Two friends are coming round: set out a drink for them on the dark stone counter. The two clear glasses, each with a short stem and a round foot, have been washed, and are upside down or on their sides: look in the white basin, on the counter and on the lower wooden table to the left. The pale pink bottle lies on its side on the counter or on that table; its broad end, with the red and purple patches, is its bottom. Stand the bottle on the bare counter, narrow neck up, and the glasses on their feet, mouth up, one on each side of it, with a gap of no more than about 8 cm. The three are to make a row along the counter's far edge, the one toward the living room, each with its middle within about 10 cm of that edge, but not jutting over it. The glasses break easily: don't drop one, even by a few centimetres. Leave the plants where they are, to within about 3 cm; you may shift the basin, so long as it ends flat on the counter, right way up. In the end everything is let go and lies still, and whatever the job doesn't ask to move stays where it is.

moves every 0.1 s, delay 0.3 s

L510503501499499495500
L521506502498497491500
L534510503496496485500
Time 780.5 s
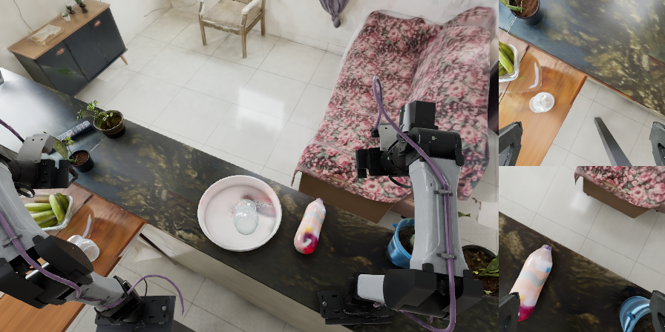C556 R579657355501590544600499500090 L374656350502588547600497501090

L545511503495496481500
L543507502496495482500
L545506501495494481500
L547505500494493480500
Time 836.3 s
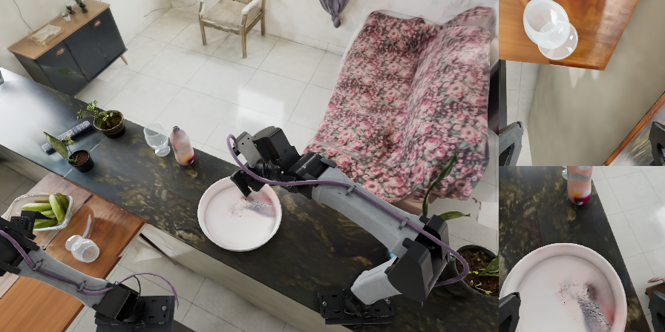C556 R495662360449568553568494573089 L333720337532587537505459591089

R532506464486496490500 L502514493498488484500
R532505463486496490500 L503514493498487484500
R533504461485496490500 L502516493498486483500
R536500458485497490500 L498519493498485482500
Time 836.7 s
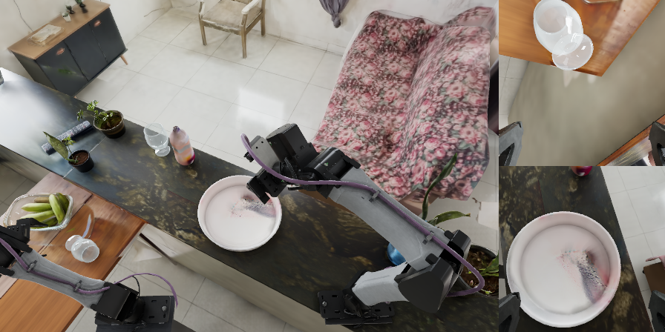C556 R506658352455577545566494575089 L329727334535585540488462592089

R534497460486497491500 L497527490497481478500
R530497461487497492500 L498532488497479476500
R521503470489497493500 L499535490496477474500
R514508478490498495500 L500536491496476474500
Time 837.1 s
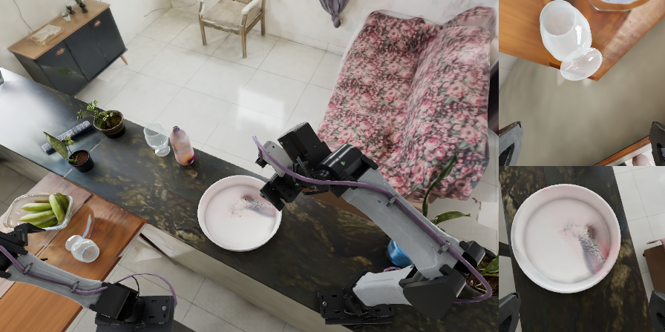C556 R514656344461583539564495577089 L325733332538582543475465590089

R509509483491498496500 L502535496496476474500
R507508487493499497500 L505531498497477475500
R506507488493499498500 L508522500498482478500
R505506489494499498500 L511518502498484480500
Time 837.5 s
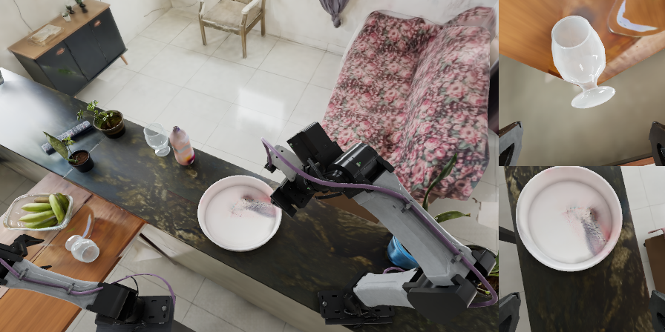C556 R519654339463586535563495578089 L321744329541578547455473585089

R504505491495499499500 L512515504498485481500
R503503494496499499500 L513514505499486482500
R501502496 L512514504499487484500
L511513503499489486500
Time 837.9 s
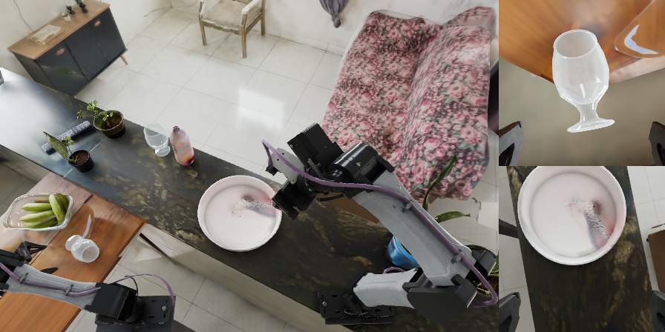C556 R520655337465588532562497578089 L320754329543573553436483575089

L511511504500491487500
L512510504500492487500
L514511504500492487500
L514510504500492488500
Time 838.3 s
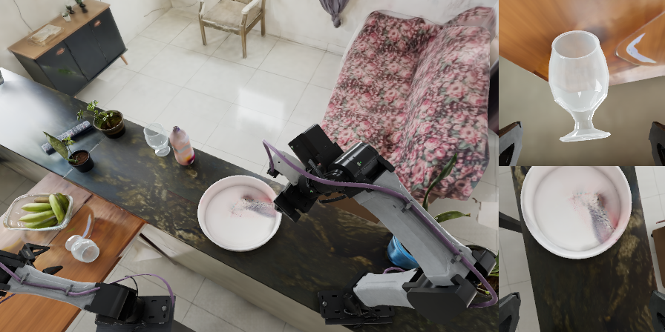C556 R521656336466589529562499578089 L320757330544571555429489570089

L513507504500493489500
L515506503500495489500
L514504502500496490500
L515504501500497490500
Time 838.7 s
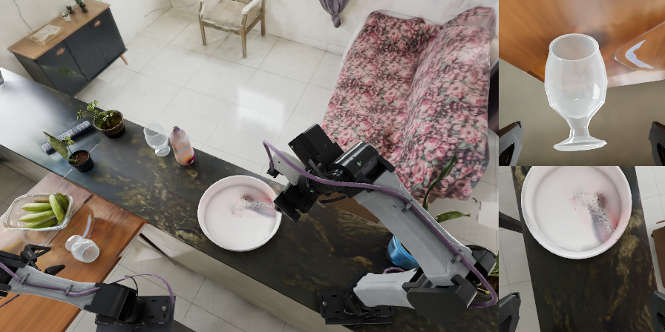C556 R521656336465589529562499579089 L321760331543569558425492565089

L515504501500497490500
L516503501501498490500
L515503500500498490500
L513502499500499492500
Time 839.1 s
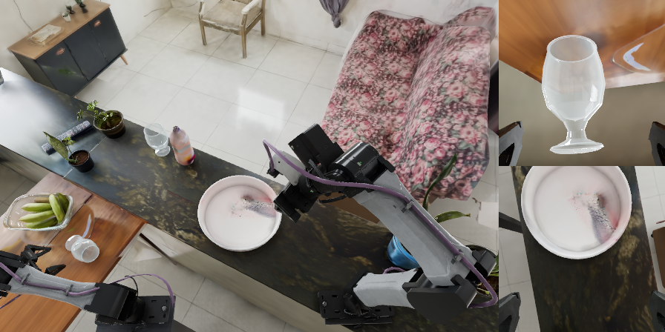C556 R521656336465589529562499579089 L320760331542569559423493564089

L508499499500499495500
L502497500
L500497500
L499498500
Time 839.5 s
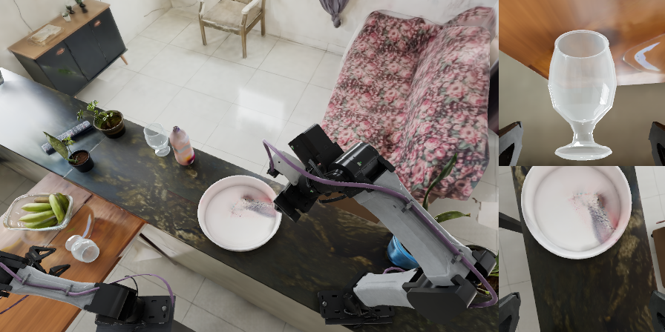C556 R521656336465589529562499579089 L324762331546566560422498562089

hold
hold
hold
hold
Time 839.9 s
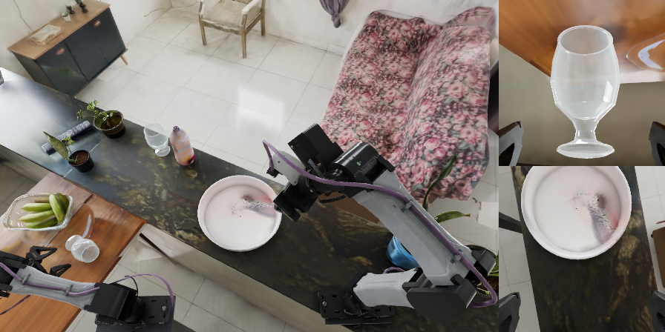C556 R521656336465589529562499579089 L325761331547565560422500562089

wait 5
L503508507
L507517513
L511524517
L512525521
L512525520
L506520514
L504518510
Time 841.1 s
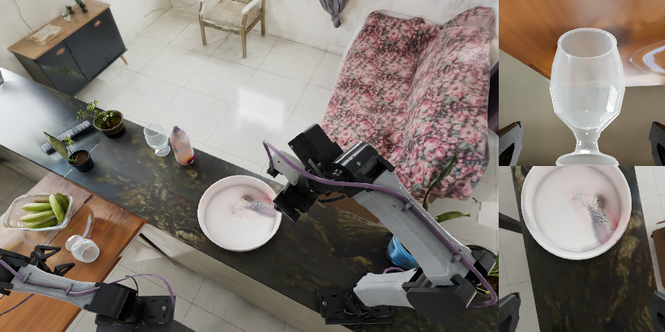C556 R521656336465589529562499579089 L326764333547565560422500562089

L505518509
L508518508
L508517509
L507516508
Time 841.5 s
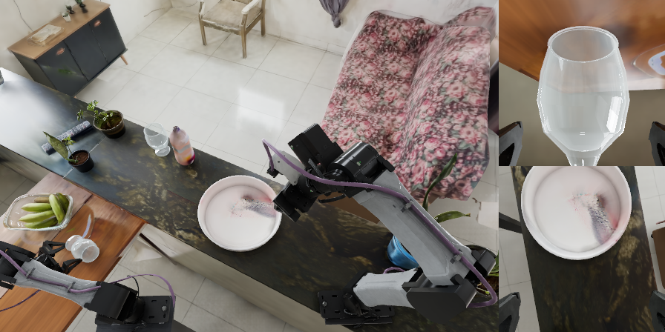C556 R521656336465589529562499579089 L329768338547565559422499562089

L507516507
L508516506
L509516506
L507514505
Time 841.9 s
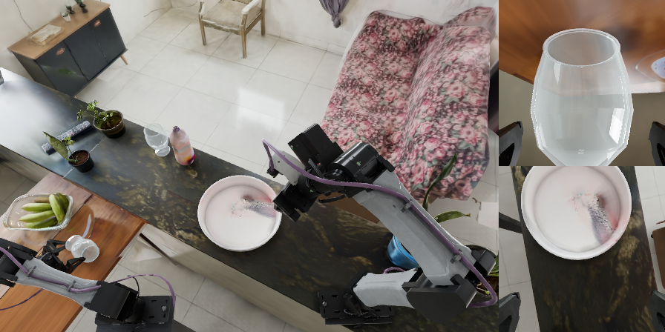C556 R521656336465589529562499579089 L331770340546566560422499562089

L506513503
L504511502
L504510501
L505510501500500499495
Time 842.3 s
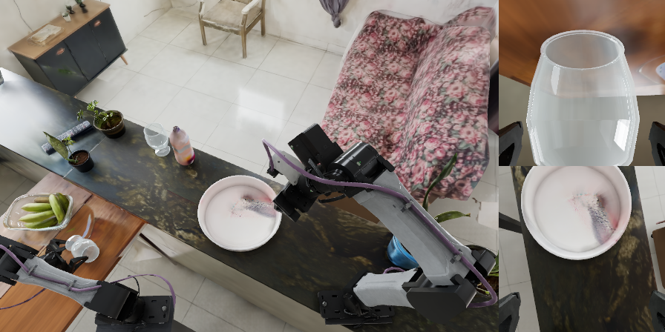C556 R521656336465589529562499579089 L332772342546566560422499562089

L505510501500500499495
L505509501500500499491
L503505501500500499491
L500501501501500500491
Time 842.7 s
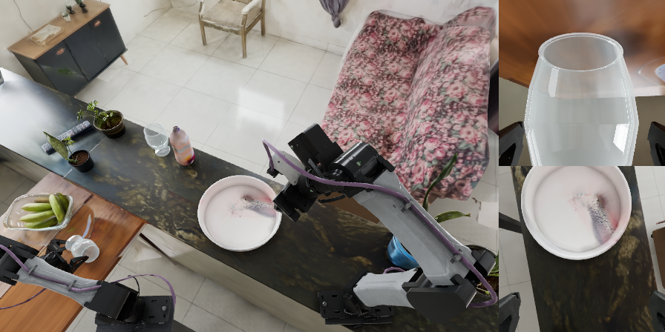C556 R521656336465589529562499579089 L332773342546566560421499562086

L499500500500500500491
L499500500500500500495
L499500500500500500495
L500500500500500500495
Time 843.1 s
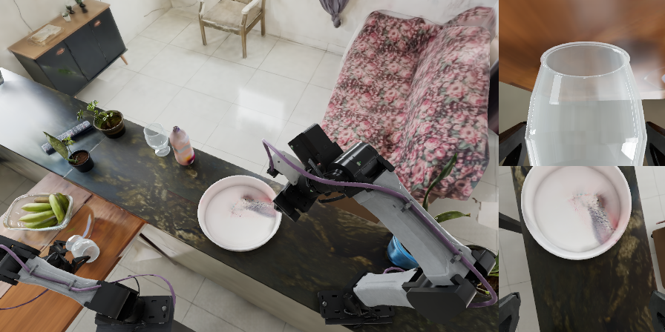C556 R521656336465589529562499579089 L333774342547565560421499562080

L500500500500500500506
hold
hold
L500494500
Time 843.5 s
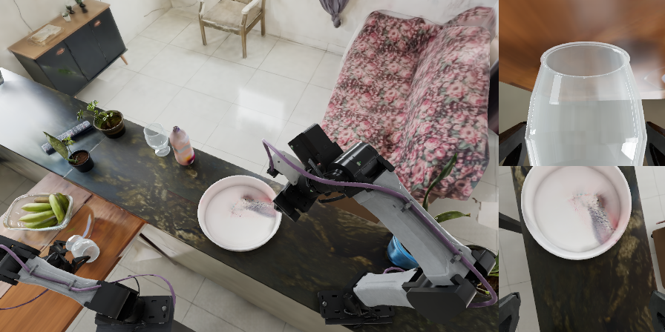C556 R521656336465589529562499579089 L333774342547565560421499562080

L500488500
L501473501498503506500
L503458501496506512500
L505439503494509519500
L497423510495511527500
L495418513496511531500
L499423513496511531500
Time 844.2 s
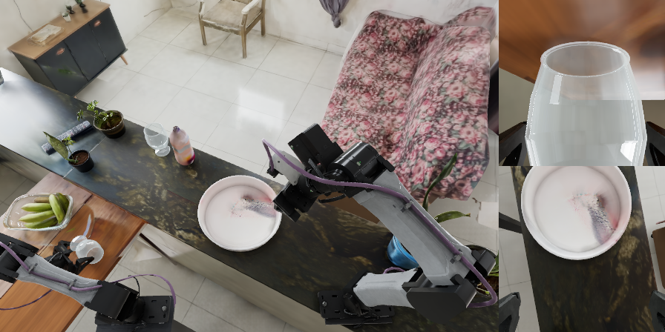C556 R521656336465589529562499579089 L339772340549567556424502564080

L508431511494510530500
L514437509493510528500
L518439509493509529500
L517438511493509530500
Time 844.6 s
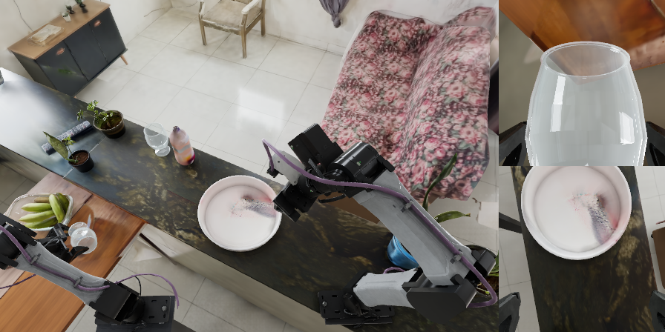C556 R521656336465589529562499579089 L344749344538580546434488574080

L518439511494509530500
L519440513494508530500
L523444511494507530500
L526446510493507529500
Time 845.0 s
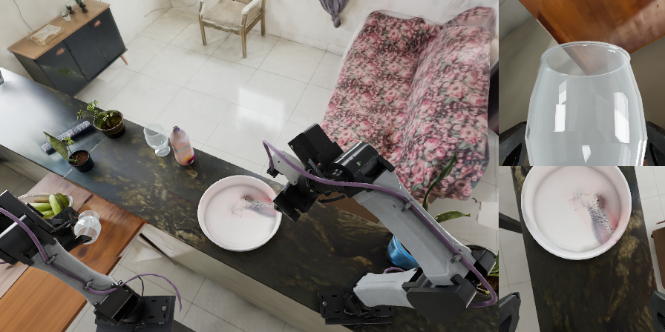C556 R521656336465589529562499579089 L355733348524591535449481584080

L529448510493506529500
L528450511494506530500
L525455510495504528500
L520458509496502527500
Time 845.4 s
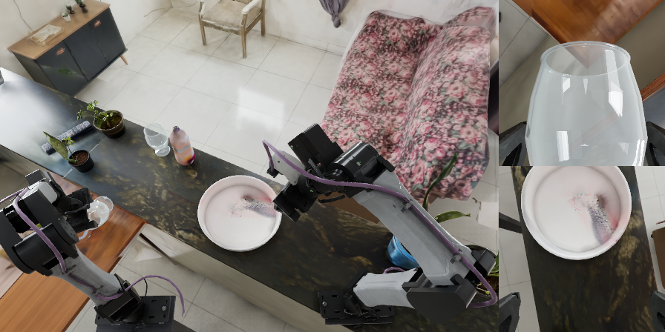C556 R521656336465589529562499579089 L368718355506596527467476591080

L512460509498500525500
L511459513501501526500
L513458516503502526500
L514458517503502525500
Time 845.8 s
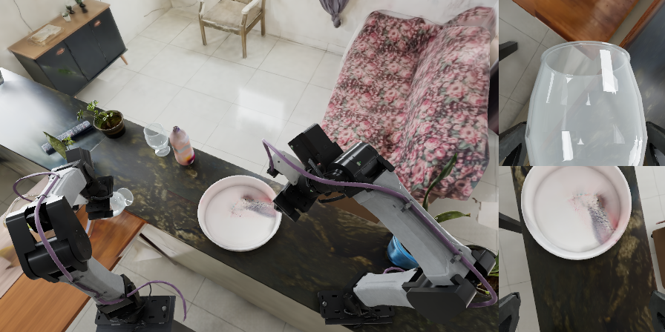C556 R521656336465589529562499579089 L382710359492598519482480596080

L515461518504502524500
L516466519503502525500
L516473517501502524500
L518479517501502524500
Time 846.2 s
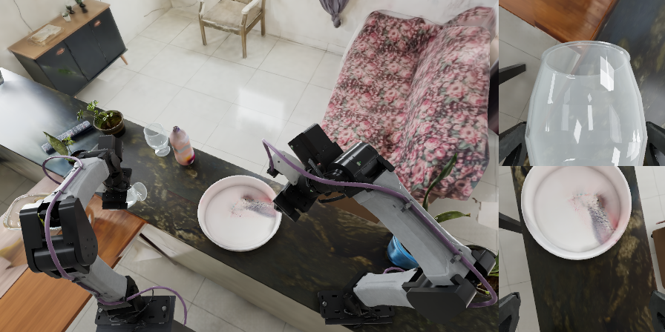C556 R521656336465589529562499579089 L394704364475596515495483598080

L518480518502503524500
L517480518503503524500
L517485520503503524500
L516490520503504524500
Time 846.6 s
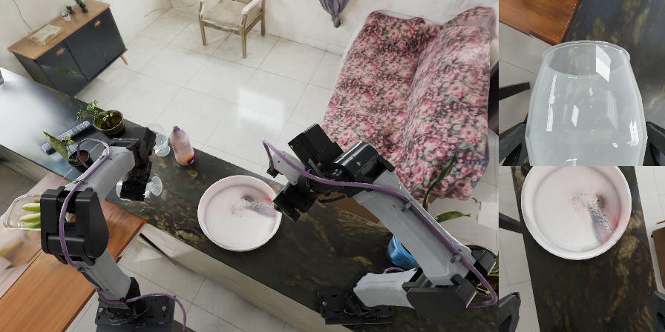C556 R521656336465589529562499579089 L406701369462591514506488599080

L515493519503504524500
L508498516504505523500
L501498513505504521500
L495497512505504519500
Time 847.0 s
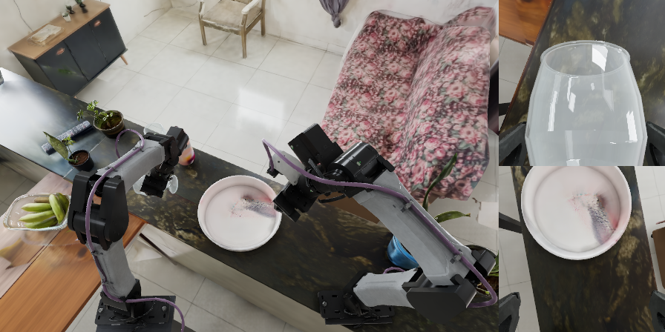C556 R521656336465589529562499579089 L417704375449585513515494599080

L494494513506504517500
L494492514507504515500
L493487515508503513500
L494486514509503511500
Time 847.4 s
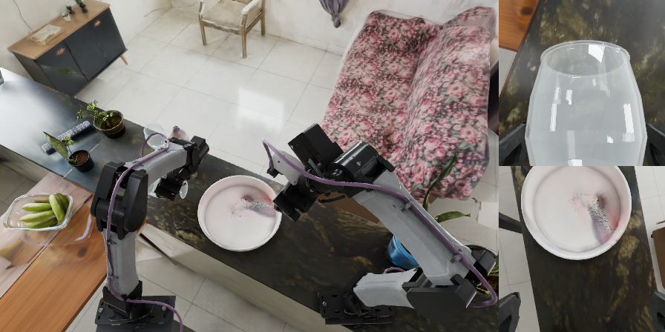C556 R521656336465589529562499579089 L423712376439579512521501598080

L493486513508502509500
L492487512508502509500
L491489510507502509500
L491490510507502509500
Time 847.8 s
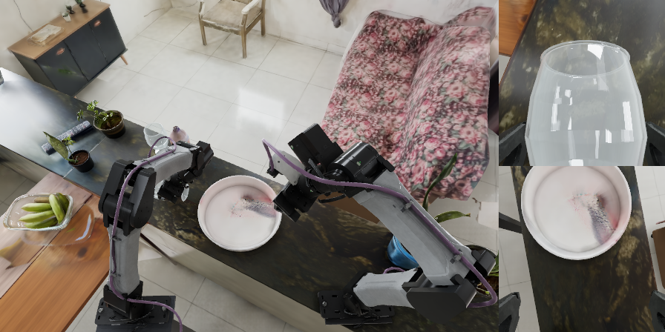C556 R521656336465589529562499579089 L423715376436575512523504597080

L491489508506502508500
L491487507506502508500
L490485506505502509500
L490485506505502509500
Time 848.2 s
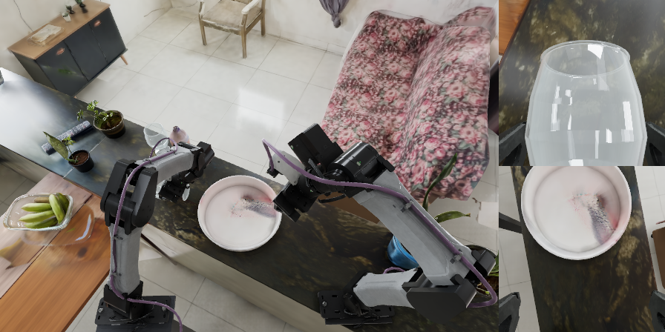C556 R521656336465589529562499579089 L423716378435575513523502597080

L490484506505502509500
L490484506505502509500
L491485506505502508500
L493486505504502506500
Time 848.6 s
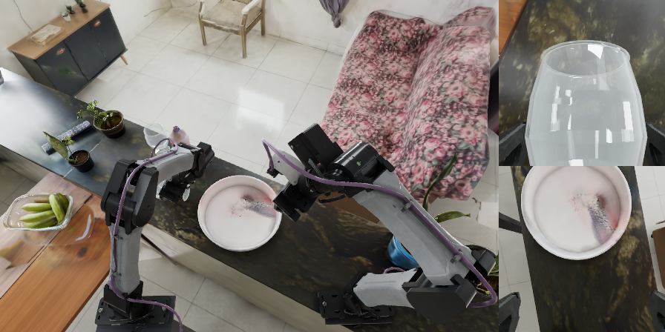C556 R521656336465589529562499579089 L423717378435575514523502597080

L495488504504501505500
L497490503503501503500
L499492502
L500494501
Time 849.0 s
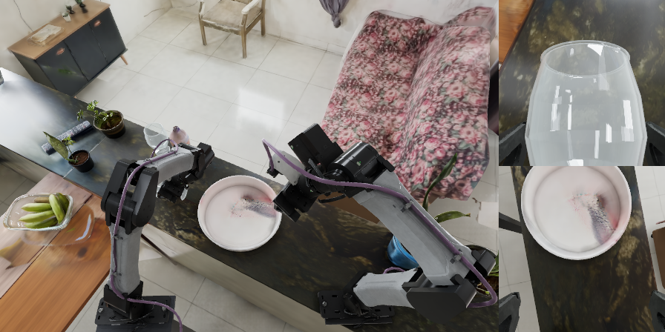C556 R521656336465589529562499579089 L421716379431571516524501597080

L500495501
L501496501
L501497500
L501500500
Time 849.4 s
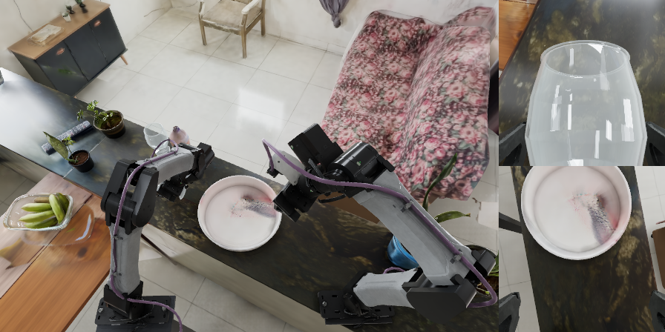C556 R521656336465589529562499579089 L421714379429569517524500597080

hold
hold
L500505500
L500508501
